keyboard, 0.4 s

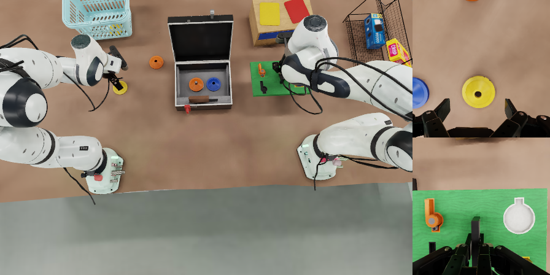R 334 1025 500, 0 100 0, 100 0 4, 13. L -461 1143 517, 0 100 1, 58 0 -81, 89. Camera 1217, -1 98 20, 100 1 0

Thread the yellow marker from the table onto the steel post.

R> x13 L> f11
